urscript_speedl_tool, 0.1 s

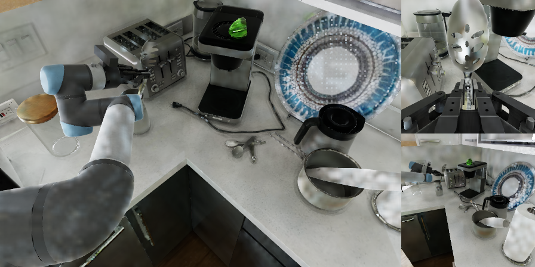R -190 533 709, 68 40 61, 67 0 -74, 10. Camera 760, 0 77 64, 100 0 0

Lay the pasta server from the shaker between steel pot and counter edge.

speedl(in_tool([0.098, 0.010, -0.022, 0.01, 0.03, 0.05]), a=5)
rq_move(255)
